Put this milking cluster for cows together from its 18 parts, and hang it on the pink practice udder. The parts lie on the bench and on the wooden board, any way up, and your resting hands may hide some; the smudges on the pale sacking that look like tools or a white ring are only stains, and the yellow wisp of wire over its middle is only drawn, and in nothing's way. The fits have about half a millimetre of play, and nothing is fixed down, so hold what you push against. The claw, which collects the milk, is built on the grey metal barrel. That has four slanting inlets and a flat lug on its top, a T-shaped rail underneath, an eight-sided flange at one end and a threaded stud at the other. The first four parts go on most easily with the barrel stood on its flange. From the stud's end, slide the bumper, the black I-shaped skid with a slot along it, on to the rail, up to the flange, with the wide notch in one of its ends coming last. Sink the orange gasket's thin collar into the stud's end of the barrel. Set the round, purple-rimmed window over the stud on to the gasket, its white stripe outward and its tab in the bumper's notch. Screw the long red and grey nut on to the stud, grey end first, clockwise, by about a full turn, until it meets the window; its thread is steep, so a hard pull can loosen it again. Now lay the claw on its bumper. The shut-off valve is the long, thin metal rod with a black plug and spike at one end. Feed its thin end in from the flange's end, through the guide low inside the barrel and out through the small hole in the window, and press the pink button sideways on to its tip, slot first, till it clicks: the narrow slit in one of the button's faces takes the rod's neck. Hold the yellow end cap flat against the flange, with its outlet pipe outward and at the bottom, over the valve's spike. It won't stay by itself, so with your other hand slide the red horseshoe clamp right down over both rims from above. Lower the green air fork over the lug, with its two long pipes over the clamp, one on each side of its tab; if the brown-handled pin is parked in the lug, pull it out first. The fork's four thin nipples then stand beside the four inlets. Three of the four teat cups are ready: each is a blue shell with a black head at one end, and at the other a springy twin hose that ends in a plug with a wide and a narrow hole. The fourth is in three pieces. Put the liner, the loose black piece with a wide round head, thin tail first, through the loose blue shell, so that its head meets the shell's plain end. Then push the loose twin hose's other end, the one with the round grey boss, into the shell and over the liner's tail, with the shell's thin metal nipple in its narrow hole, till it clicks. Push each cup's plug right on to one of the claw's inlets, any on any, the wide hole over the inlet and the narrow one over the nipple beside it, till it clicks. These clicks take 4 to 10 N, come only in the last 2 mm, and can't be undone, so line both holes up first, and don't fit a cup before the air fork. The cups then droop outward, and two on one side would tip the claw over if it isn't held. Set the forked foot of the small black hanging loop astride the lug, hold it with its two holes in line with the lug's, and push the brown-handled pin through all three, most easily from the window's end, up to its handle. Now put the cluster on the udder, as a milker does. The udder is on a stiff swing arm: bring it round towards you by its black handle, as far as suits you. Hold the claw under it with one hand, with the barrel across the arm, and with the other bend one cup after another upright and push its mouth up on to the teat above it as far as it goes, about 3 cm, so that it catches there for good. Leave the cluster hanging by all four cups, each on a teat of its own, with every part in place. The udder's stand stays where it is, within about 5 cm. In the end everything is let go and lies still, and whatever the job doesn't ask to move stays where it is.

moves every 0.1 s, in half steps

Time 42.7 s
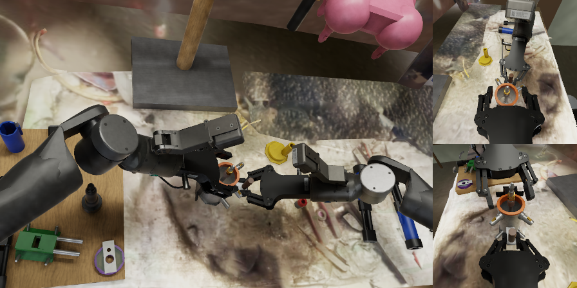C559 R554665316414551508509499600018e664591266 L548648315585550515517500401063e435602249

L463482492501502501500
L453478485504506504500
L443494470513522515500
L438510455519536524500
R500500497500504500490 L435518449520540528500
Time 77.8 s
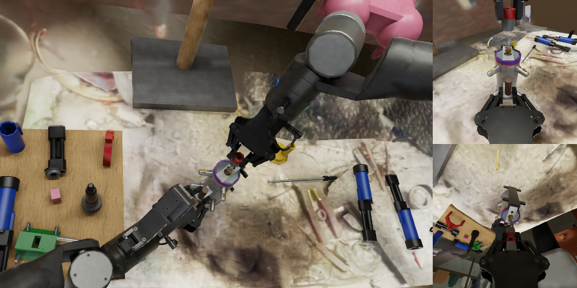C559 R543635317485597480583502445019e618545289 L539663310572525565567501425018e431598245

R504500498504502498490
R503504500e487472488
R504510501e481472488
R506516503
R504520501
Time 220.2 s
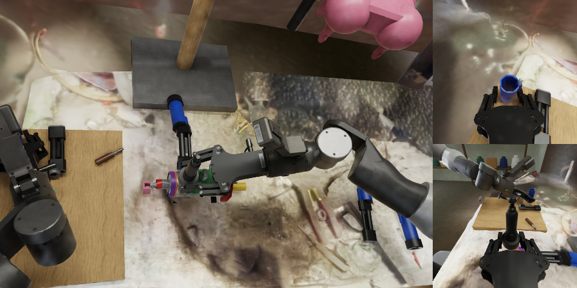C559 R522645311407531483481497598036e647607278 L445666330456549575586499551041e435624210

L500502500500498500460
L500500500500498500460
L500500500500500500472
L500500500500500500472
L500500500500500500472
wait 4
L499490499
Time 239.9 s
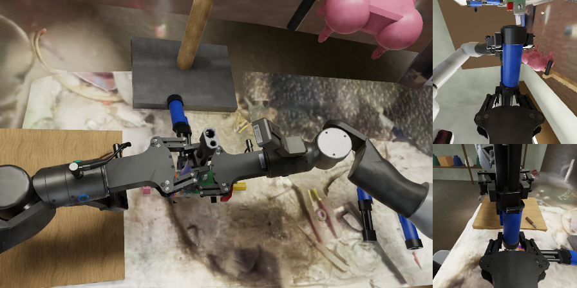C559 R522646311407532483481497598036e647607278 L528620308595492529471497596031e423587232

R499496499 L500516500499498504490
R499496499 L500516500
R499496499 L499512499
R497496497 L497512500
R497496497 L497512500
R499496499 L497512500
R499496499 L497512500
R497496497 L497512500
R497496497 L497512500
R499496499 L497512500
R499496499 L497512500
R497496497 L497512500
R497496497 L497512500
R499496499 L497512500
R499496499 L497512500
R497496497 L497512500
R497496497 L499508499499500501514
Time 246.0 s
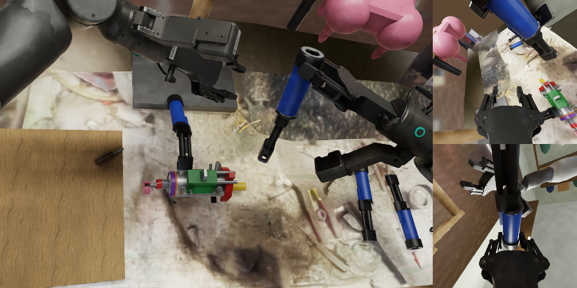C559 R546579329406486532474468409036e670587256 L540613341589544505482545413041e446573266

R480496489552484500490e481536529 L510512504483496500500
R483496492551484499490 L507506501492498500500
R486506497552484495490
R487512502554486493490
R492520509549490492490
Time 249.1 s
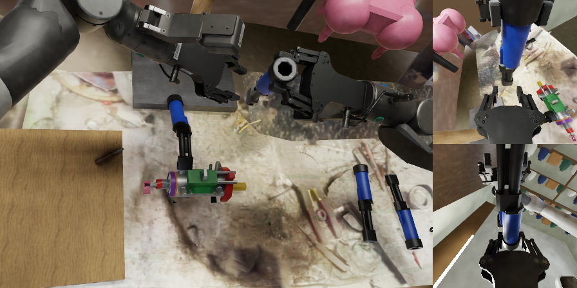C559 R540585329401485501493540408036e661595269 L542614342590544504485539409041e448574268

L530516498496496499500
L537520499496492499500
L537522496497494500500
L534522496
L528520499
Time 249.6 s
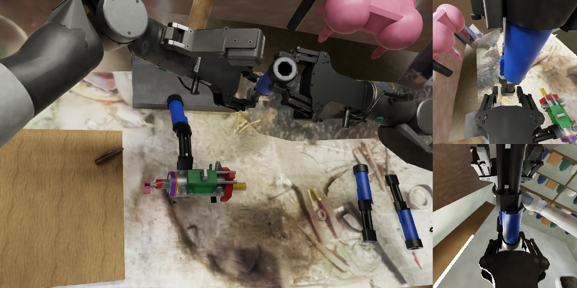C559 R540585329401485500493540408036e661595269 L551618342590544507489537408041e450576270

L523516500
L513512501
L507508501
L501506501
L499504501
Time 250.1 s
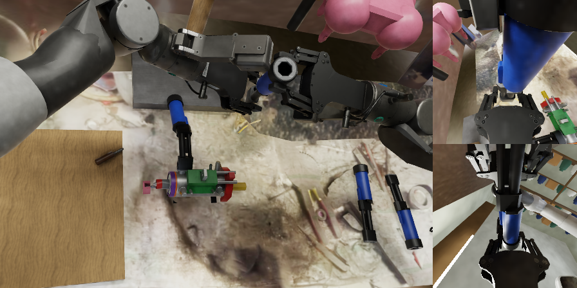C559 R540585329401485500493540408036e661595269 L554620342590544507489537408041e452576271

L499504501
L499504501
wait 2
L499502499499500501460
L500502500497500500460
L500500500500500500471
L500498500500500500471
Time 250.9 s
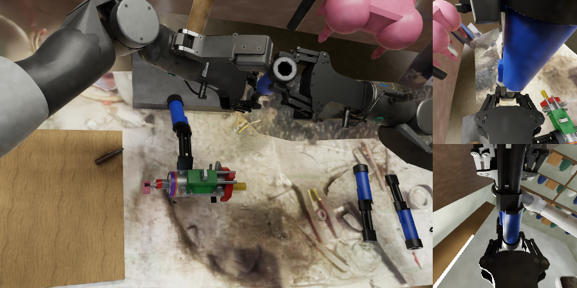C559 R540585329401485501493540408036e661595269 L554620342589544506488537408031e452576271

L500498500500500500471
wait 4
R500500497500500500514
R499500499500500500511
R500500500500500500509
hold
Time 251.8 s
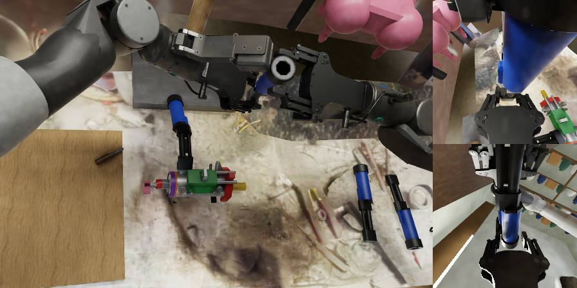C559 R540585328401485500494540408045e661595269 L554620342589544506488537408031e452576271

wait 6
R514504500
R525506499
R542508502
R550508500
R544508503
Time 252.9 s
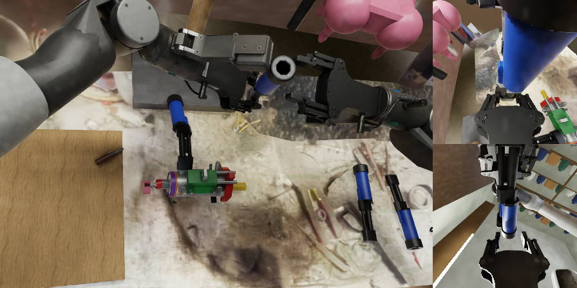C559 R548586328401485500494540409045e664594265 L554620342589544506488537408031e452576271

R534506502
R521504501
R516504501
R508502500
R504502501
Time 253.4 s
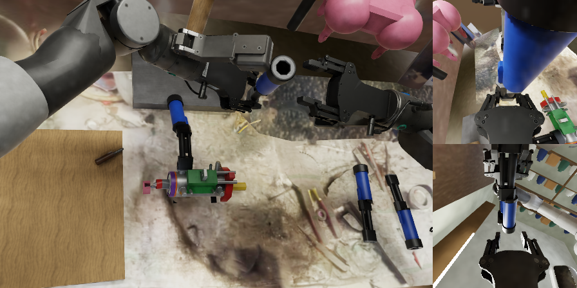C559 R552587328401485500494540409045e666593263 L554620342589544506488537408031e452576271

hold
hold
R500500500499500501483 L494502489503508506490
R500500500499500501483 L488506478506514511490
R500502503495502511489 L482512466507524518490
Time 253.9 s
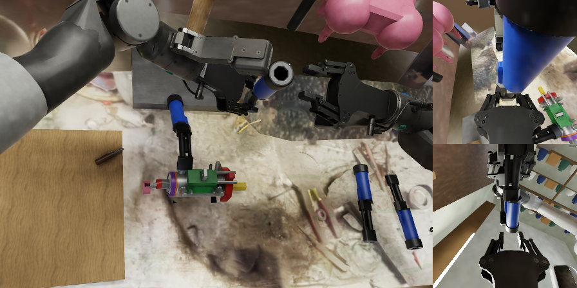C559 R552587329401483501492539408030e665594263 L552621339587549501480538410031e452574271

R499506507489504520500 L479516455509530525490
R499516510481506529500 L478522451512534528490
R500518511475508534500 L476526444513540529490
R502526513468510539500 L475534443513542532490
R503528514463512542500 L473534444513540532490
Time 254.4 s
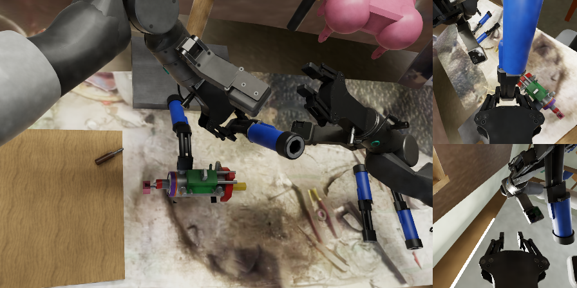C559 R553589332412456515476516404029e663601263 L544628325568571481442536427031e456568273

R505532515458512541500 L473540441513540532490
R507534515457510539500 L473544441513540532490
R509536517454510536500 L473550438512542534490e530454504
R507540518451510534500 L473552438511542532490e535448503
R507542518450508532500e490542479 L468558441512542534490
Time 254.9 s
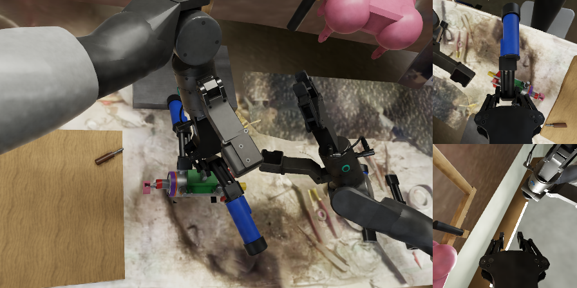C559 R556598338433441545468468411029e660611261 L537640311536589472412522457031e462559274

R509544520450508532500e488542478 L468562441512540534490
R510546524448508528500 L475558445511536529490
R508548524448506525500 L479552450509532525490e544462503
R506550522447504524500 L484542462506526520490e545460502
R506554522445502522500 L480536472506522520490
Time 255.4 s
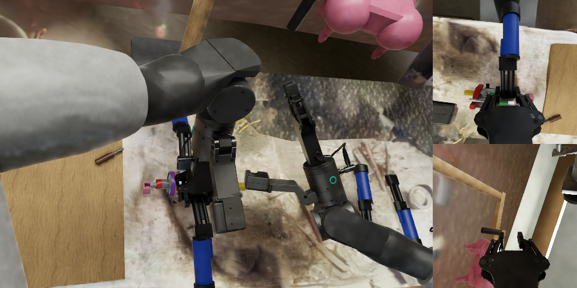C559 R559611345450456574476424439029e659617257 L531653300508596473401504484031e470553275

R505554521445500520500 L485524483505512513490
R503556523445500517500 L494516486503508506490
R503556520444500515500 L497508494
R503556517444498513500 L498504496e513488498
R502556513445496511500e507496490 Le513488498
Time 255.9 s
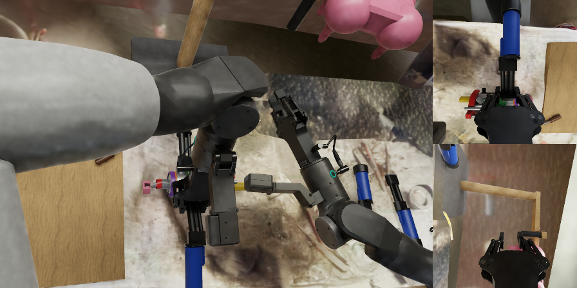C559 R560627351453493588488402486029e660616255 L530656298504597475401501489031e472551275

R503554511445496511500e505498491
R503556506444496510500
R501554501445496508500
R498550496446494507500
R500550492446492507500
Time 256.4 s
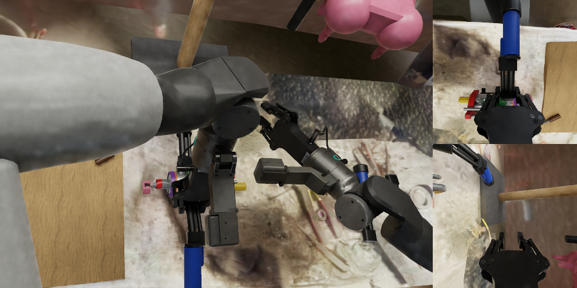C559 R560643351448535578495408538029e661614255 L530656298503597475401500489031e473551275

R504548487445492505500
R505546483445492505500
R505542474446492507500
R506542467445492505500
R506540459444490507500e488510513
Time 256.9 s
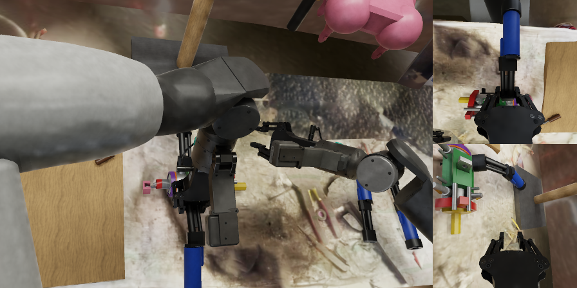C559 R561657342440566546494439579029e661612259 L530656298503597475401500489031e473551275

R506536456445490508500e485514510
R507534446445492511500
R510530440445492511500
R512524445452492510500
R513518449459492508500
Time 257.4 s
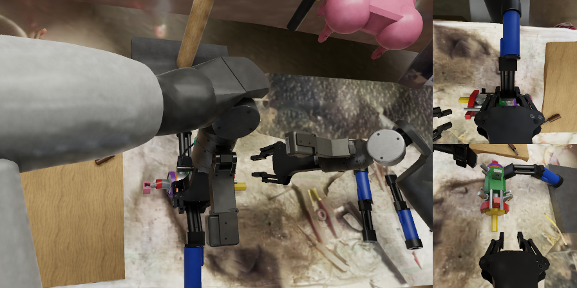C559 R564664327432573507490482598029e658614261 L530656298503597475401500489031e473551275

R512512456466496506500
R511508463473498505500
R508506474483498503500
R505506483489500500500
R503504491
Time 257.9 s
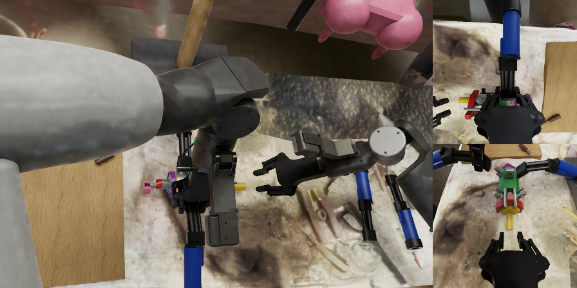C559 R565666321430571493489499599029e658614261 L530656298503597475401500489031e473551275

R501502496e503490503
Re503490503
hold
hold
hold
R494506500
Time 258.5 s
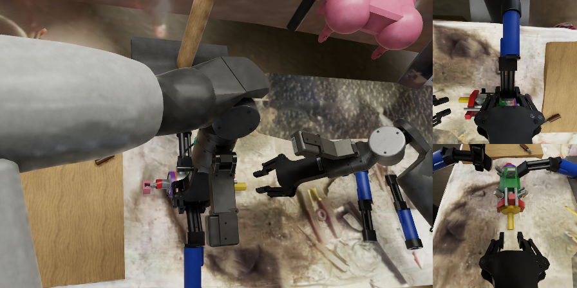C559 R566666320430571493489500599029e658614261 L530656298503597475401500489031e473551275

R490512502
R482520499
R479526499
R476528496
R479526496
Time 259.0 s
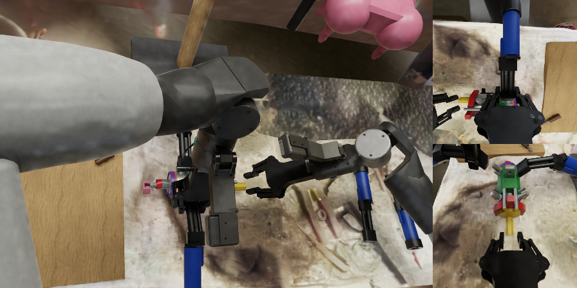C559 R561671320430571493489499599029e656616263 L530656298503597475401500489031e473551275

R482520496e492500511
R484518496e495496511
R491510497
R494506497
R494502500
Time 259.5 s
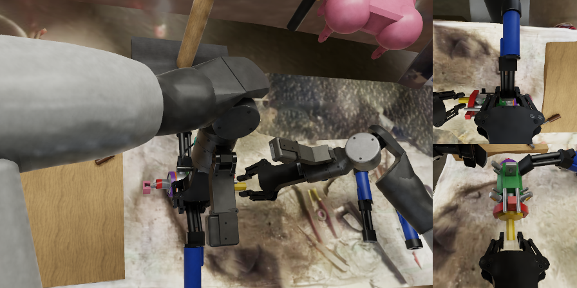C559 R559674320430571493489500599029e655616264 L530656298503597475401500489031e473551275

R496500499
hold
hold
R499500499497500500471
R499500499497500500471
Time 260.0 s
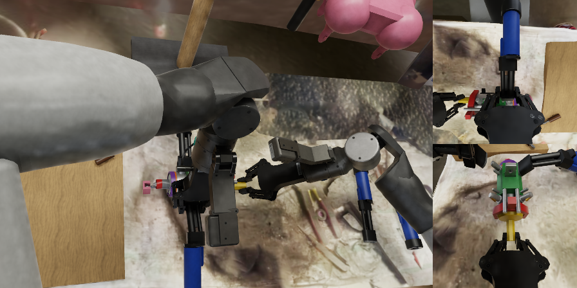C559 R559674320430571492489500599017e655616264 L530656298503597475401500489031e473551275

R499500499500500500483
R499500499500500500484
R499500499500500500484
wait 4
L499498501
L500496503503500500490
L500500508
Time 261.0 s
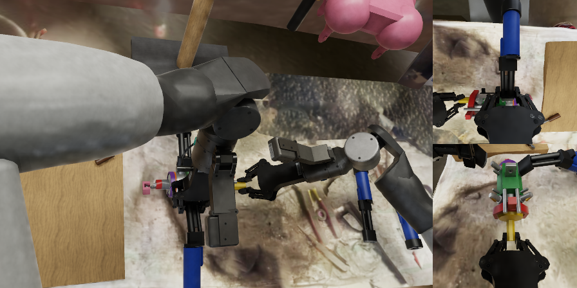C559 R558674320430571492490500599017e655616264 L530656298502597476401500490031e473551275

L499506510
L500512514
L499514516
L500512514
L500512511
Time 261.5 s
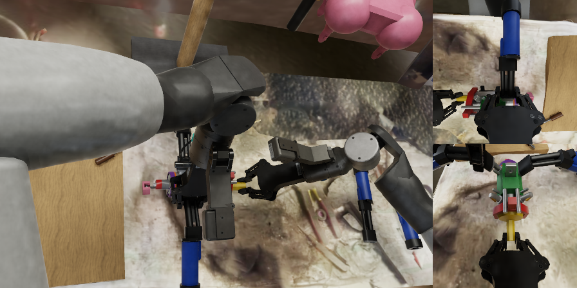C559 R558674320430571492490500599017e655616264 L529658301503597476401500489031e474552276

L500508508
L500504506
hold
hold
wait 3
L499504504
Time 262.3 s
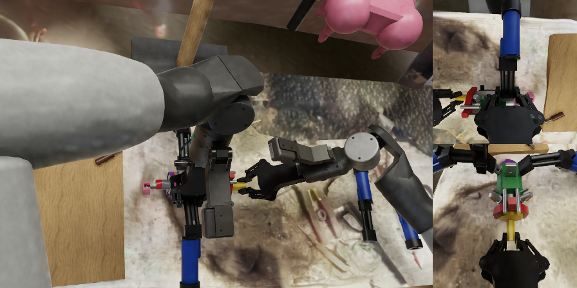C559 R558674320430571492489500599017e655616264 L529659302503597476401500489031e474553276

L499506507
L499510510501500501490
L500510511
L499510510503500500490
L499508510
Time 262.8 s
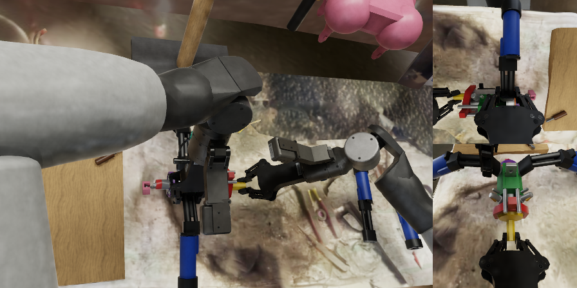C559 R558674320430571492490500599017e655616264 L529661304502597478400500490031e475555277

L499506507
L499504507501498501490
L499504507
L499504507e493512502
L499504507e490512502
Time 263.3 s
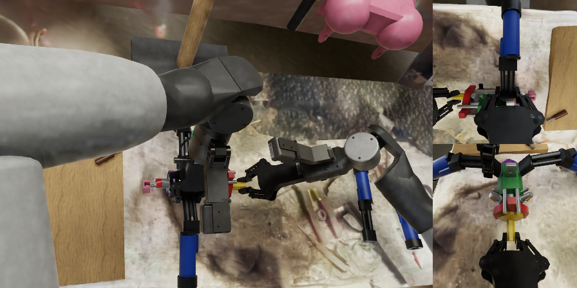C559 R558674320430571493490500599017e655616264 L529662304501597478400499490031e475556277

L500504506
L500504506
L500504506
L497504506
L497504506
L500504506
L500504506
L497504506
L497504506
L500504506
L500504506
L499502504
L499502504500498500514
L499500501500500500512
L500500500500500500510
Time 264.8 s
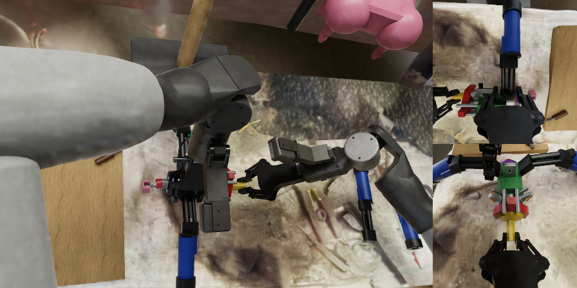C559 R558674320430571493490500599017e655616264 L529662305502597478401499490040e474557278

hold
hold
hold
hold
hold
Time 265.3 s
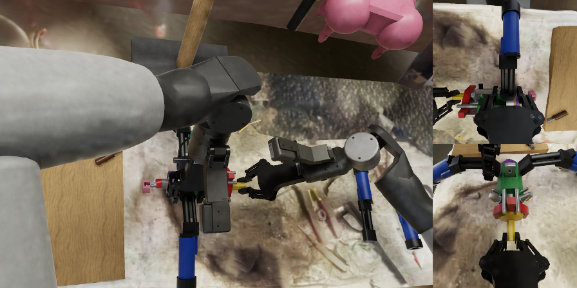C559 R558674320430571493490500599017e655616264 L529662304502597477400499490041e474557278

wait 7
R500500500500500500514
R500500500500500500512
R500500500500500500510
hold
hold
hold
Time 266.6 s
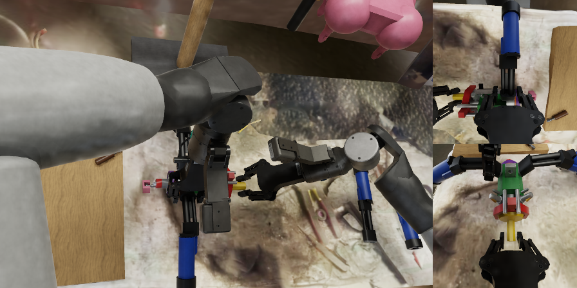C559 R558674320430571492489500599027e655616264 L529662304502597477400499490041e474556277

R510492501500500500516 L499488504
R517484502500500500516 L499474507
R534474508504498498510 L502458510497496494500
R543466510508496497500 L503448511494494489500
R560476513524486490500 L506446511487486473500
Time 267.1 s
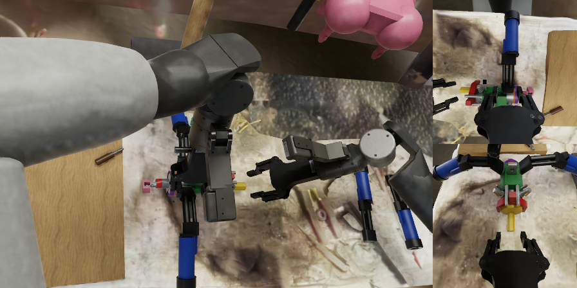C559 R565669320431572493486496599043e658612262 L530653305509596473401505487041e471555276

R570488514538474484500 L510446507478478459500e454502484
R577496515539468479500 L504448507474474455500e450512486
R575496514539468479500 L502450507474474458500
R577494515536468479500 L503452506474474458500
R580494515535466478500 L504452504474474455500
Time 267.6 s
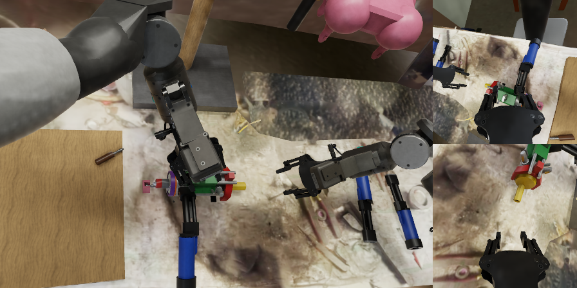C559 R584668324446584502455469583043e665603258 L533638305551575459415537461041e459559272

R582494515533464477500 L504450504474476455500
R584496514531464477500 L504452504472476457500
R585494515526462475500 L506452503472474457500
R588494518523462473500 L506452503472474454500
R594494521521462470500 L506450500472476454500
